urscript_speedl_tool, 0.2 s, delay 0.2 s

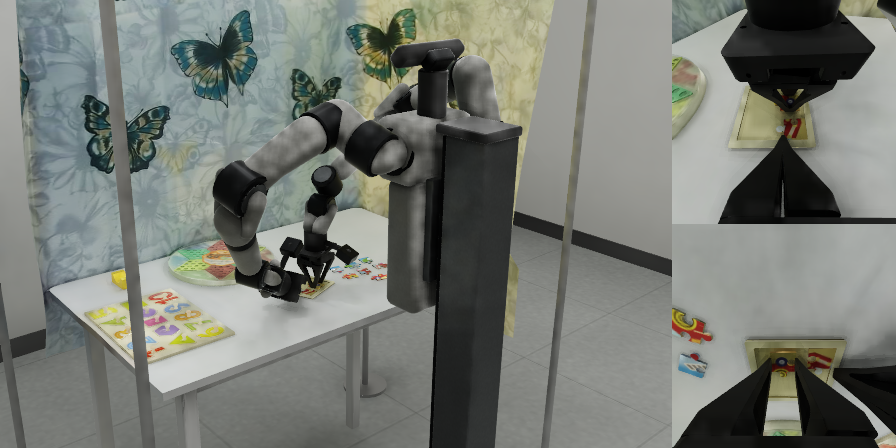R -49 804 1792, 0 100 0, -50 1 -86, 27. L -91 802 1737, 41 53 74, 87 3 -50, 0. Camera 818, 0 34 94, 100 0 0

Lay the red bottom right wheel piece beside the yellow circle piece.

speedl(in_tool([-0.002, 0.001, 0.008, 0.00, 0.00, 0.00]), a=5) # right
rq_move(193) # right
speedl(in_tool([-0.001, 0.000, 0.001, 0.00, 0.00, -0.01]), a=5) # left
rq_move(255) # left
